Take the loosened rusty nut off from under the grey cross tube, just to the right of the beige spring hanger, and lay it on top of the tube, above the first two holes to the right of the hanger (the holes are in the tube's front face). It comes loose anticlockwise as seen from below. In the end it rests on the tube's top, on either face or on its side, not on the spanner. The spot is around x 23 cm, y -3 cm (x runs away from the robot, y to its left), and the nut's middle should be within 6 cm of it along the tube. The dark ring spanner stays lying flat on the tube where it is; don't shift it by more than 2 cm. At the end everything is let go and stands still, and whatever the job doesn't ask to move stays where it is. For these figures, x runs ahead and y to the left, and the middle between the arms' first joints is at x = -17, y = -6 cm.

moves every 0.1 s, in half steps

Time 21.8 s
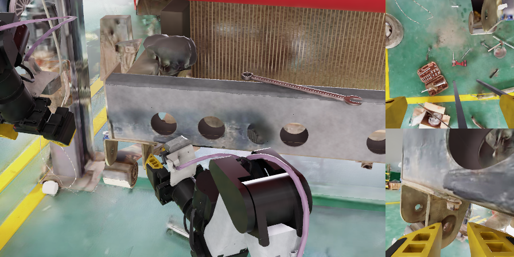C529 R481633467445472578583482552025 L429616448512589543596500473094

R482490499500442500500
R482492497498456502500
R486492495498472502500
R489494493498484502500
R496494498498492502500
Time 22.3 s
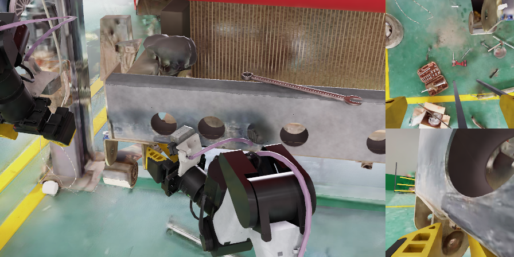C529 R479629467430470565571482568025 L429616448512589543596500473094

hold
R504500504
R504500504
R506500504
R506500504
R506500504
R506500504
R506500504
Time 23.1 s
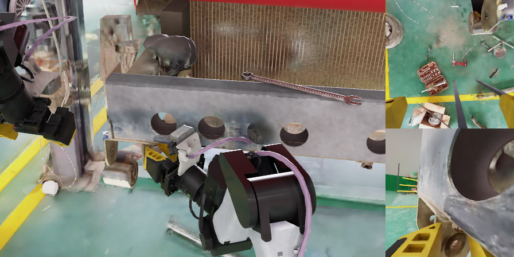C529 R478629466429470564570482569025 L429616448512589543596500473094

R506500504
R504500504
hold
R500500502500500500494
R500500502500500500494
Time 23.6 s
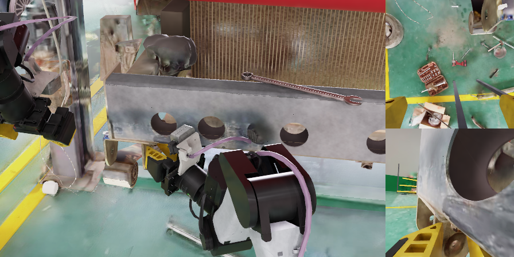C529 R479629467429470564570483569022 L429616448512589543596500473094

R500500500500500500488
R502500502500500500489
R500502500500500500490
R500502500500500500494
R500502500500500500494
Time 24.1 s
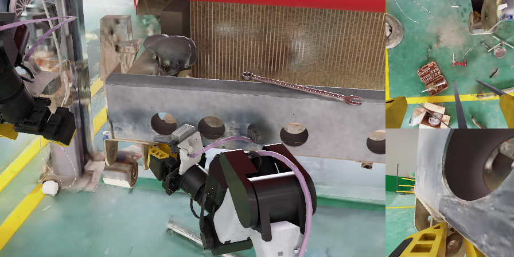C529 R479629467430470564571483569017 L429616448512589543596500473094

R502500500502510502494
R504496500502520502504
R504500500502532502500
R504504500500544500500
R504512500498550496500
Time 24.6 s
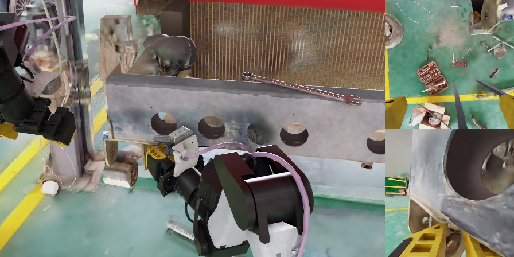C529 R479629467440468573580484558017 L429616448512589543596500473094

R504520502493554492500
R504520502493540492500
R504526502489534491500
R504530500487528489500
R502536500485528489500
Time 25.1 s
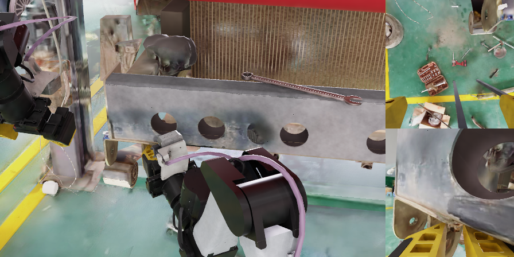C529 R479629467458468585591484539017 L429616448512589543596500473094

R502536500485520489500
R502540500483518489500
R502534500485518489500
R500528500487516491500
R504516498493512492500
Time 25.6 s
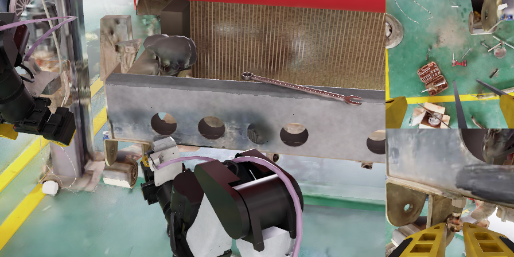C529 R479635468465476591594483531017 L429616448512589543596500473094

R504508496496506494500
R502504496498504494500
R502500494
R502498494
R501496492
